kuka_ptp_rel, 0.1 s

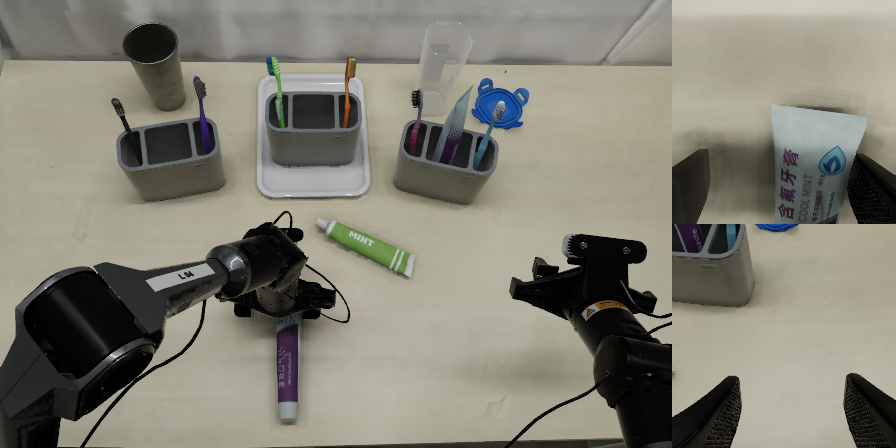R joints -9 56 -28 4 21 -6, 270 -326 195, 71 -6 -70, -9 -100 0, 55. L joints -46 120 -69 -1 45 -45, 257 44 18, 0 1 -100, 0 -100 -1, 71. Camera 0 -8 879, 43 -3 -90, 2 -100 5

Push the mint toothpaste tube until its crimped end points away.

R: GRIP(56.4)
L: PTP_REL {A1 -1.56, A2 -0.54, A3 1.02, A4 -0.01, A5 -0.49, A6 -1.45}
L: GRIP(71.7)
